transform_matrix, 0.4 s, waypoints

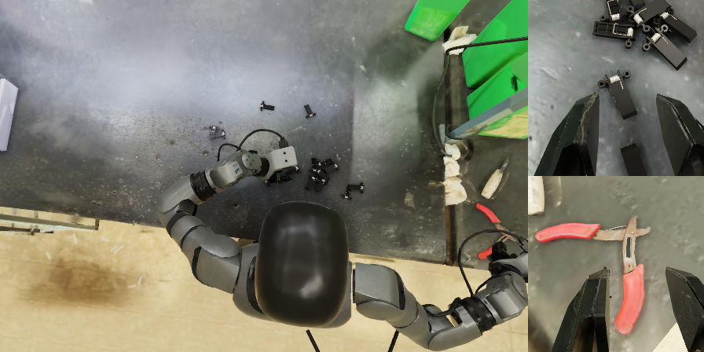R 116 -536 45, 55 -52 -65, -69 -72 -1, 39. L 255 23 31, 20 -67 -71, -95 -31 2, 41. Camera 34 57 813, 24 4 -97, 13 -99 0
right matrix: 0.463 -0.692 0.554 0.116 -0.455 -0.722 -0.522 -0.536 0.761 -0.010 -0.649 0.045; gripper: 0.039
left matrix: 0.232 -0.951 0.204 0.255 -0.672 -0.309 -0.673 0.023 0.703 0.019 -0.711 0.031; gripper: 0.041

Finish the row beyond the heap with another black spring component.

right matrix: 0.463 -0.691 0.554 0.116 -0.453 -0.723 -0.522 -0.536 0.762 -0.009 -0.648 0.045; gripper: 0.040
left matrix: 0.228 -0.952 0.204 0.258 -0.672 -0.306 -0.674 0.016 0.704 0.017 -0.710 0.005; gripper: 0.040
